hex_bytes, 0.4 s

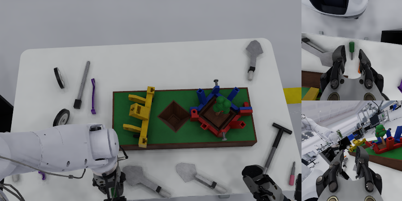R 270 848 142, -69 -32 64, 46 50 74, 31. L -122 984 116, 7 93 -36, -98 0 -18, 36. Camera 1019, 0 92 39, 100 0 0

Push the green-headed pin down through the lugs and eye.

800800800800800800B4380C8028827FE802803A95
